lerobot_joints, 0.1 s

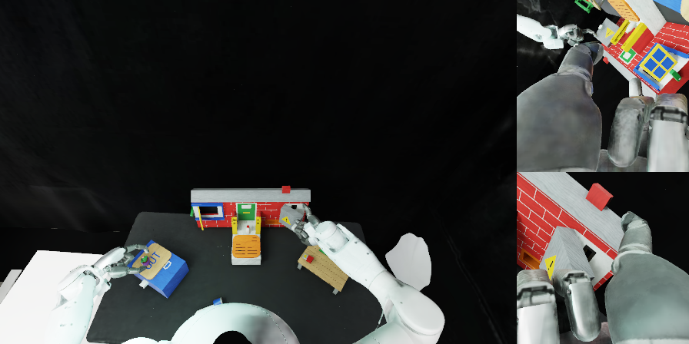R joints 92 -62 -6 94 62 -37 -14, 582 -219 255, 79 61 0, 15 -20 97, 90, tips -66 -40 199, -67 -148 199, -26 -72 102, -8 -80 92, 10 -88 83. L joints -15 -53 116 92 -94 28 36, 373 381 218, 15 -83 -53, 99 15 5, 49, tips -49 69 195, -49 128 195, -23 77 100, -6 82 91, 13 89 80. Camera -47 -36 1183, 68 -1 -73, 2 -100 3
{"right_j1.pos": 92.0, "right_j2.pos": -61.7, "right_j3.pos": -5.6, "right_j4.pos": 94.0, "right_j5.pos": 62.4, "right_j6.pos": -37.2, "right_j7.pos": -14.0, "right_grip.pos": 95, "right_thumb_x.pos": -66.1, "right_thumb_y.pos": -39.7, "right_thumb_z.pos": 199.1, "right_index_x.pos": -67.1, "right_index_y.pos": -148.2, "right_index_z.pos": 199.2, "right_middle_x.pos": -26.1, "right_middle_y.pos": -71.9, "right_middle_z.pos": 102.3, "right_ring_x.pos": -8.2, "right_ring_y.pos": -79.8, "right_ring_z.pos": 91.7, "right_little_x.pos": 9.7, "right_little_y.pos": -87.6, "right_little_z.pos": 83.0, "left_j1.pos": -15.1, "left_j2.pos": -53.2, "left_j3.pos": 115.5, "left_j4.pos": 91.5, "left_j5.pos": -94.1, "left_j6.pos": 27.6, "left_j7.pos": 35.7, "left_grip.pos": 49, "left_thumb_x.pos": -48.7, "left_thumb_y.pos": 69.4, "left_thumb_z.pos": 195.4, "left_index_x.pos": -48.9, "left_index_y.pos": 128.4, "left_index_z.pos": 195.5, "left_middle_x.pos": -23.0, "left_middle_y.pos": 77.1, "left_middle_z.pos": 99.9, "left_ring_x.pos": -5.7, "left_ring_y.pos": 82.4, "left_ring_z.pos": 90.5, "left_little_x.pos": 13.3, "left_little_y.pos": 88.8, "left_little_z.pos": 80.0}

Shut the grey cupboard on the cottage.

{"right_j1.pos": 93.1, "right_j2.pos": -59.9, "right_j3.pos": -6.7, "right_j4.pos": 84.8, "right_j5.pos": 58.7, "right_j6.pos": -33.7, "right_j7.pos": -22.0, "right_grip.pos": 97, "right_thumb_x.pos": -65.8, "right_thumb_y.pos": -40.4, "right_thumb_z.pos": 199.3, "right_index_x.pos": -66.8, "right_index_y.pos": -147.7, "right_index_z.pos": 199.3, "right_middle_x.pos": -26.1, "right_middle_y.pos": -71.9, "right_middle_z.pos": 102.3, "right_ring_x.pos": -8.2, "right_ring_y.pos": -79.8, "right_ring_z.pos": 91.7, "right_little_x.pos": 9.7, "right_little_y.pos": -87.6, "right_little_z.pos": 83.0, "left_j1.pos": -14.9, "left_j2.pos": -57.4, "left_j3.pos": 114.0, "left_j4.pos": 91.7, "left_j5.pos": -101.2, "left_j6.pos": 24.9, "left_j7.pos": 27.3, "left_grip.pos": 49, "left_thumb_x.pos": -48.7, "left_thumb_y.pos": 69.4, "left_thumb_z.pos": 195.4, "left_index_x.pos": -48.9, "left_index_y.pos": 128.4, "left_index_z.pos": 195.5, "left_middle_x.pos": -23.0, "left_middle_y.pos": 77.1, "left_middle_z.pos": 99.9, "left_ring_x.pos": -5.7, "left_ring_y.pos": 82.4, "left_ring_z.pos": 90.5, "left_little_x.pos": 13.3, "left_little_y.pos": 88.8, "left_little_z.pos": 80.0}
